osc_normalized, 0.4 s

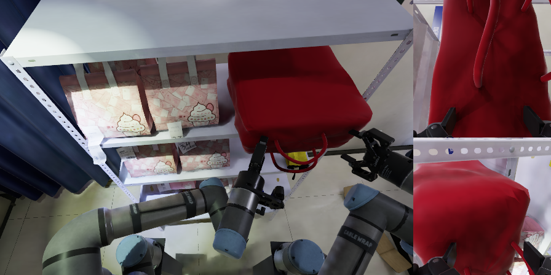R 265 -387 1527, 77 54 -34, -38 -5 -93, 88. L 257 -139 1527, 93 -36 0, 0 0 -100, 88. Camera -114 -5 2126, 55 5 -83, 3 -100 -4

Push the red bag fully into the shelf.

[0.146, 0.022, -0.003, 0.000, 0.000, 0.000, -1.00, 0.148, 0.028, -0.002, 0.000, 0.000, 0.000, -1.00]
